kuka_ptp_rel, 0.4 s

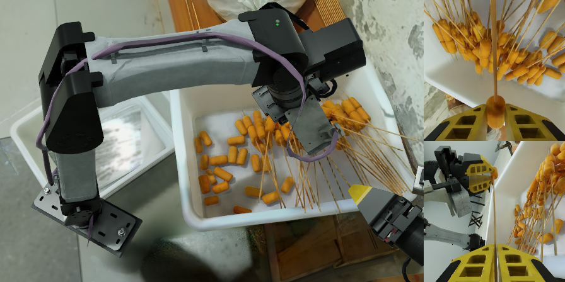R joints 13 52 15 19 -56 53, 208 -119 187, 32 93 -17, 31 -28 -91, 2. L joints -47 105 97 -64 -11 79, 308 31 189, 36 -10 -93, -77 53 -36, 15. Camera -78 -16 802, 38 21 -90, 47 -88 0

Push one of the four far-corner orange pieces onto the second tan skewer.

R: GRIP(1.3)
L: PTP_REL {A1 -0.16, A2 -0.04, A3 -0.07, A4 -0.02, A5 -0.43, A6 0.10}
L: GRIP(12.8)
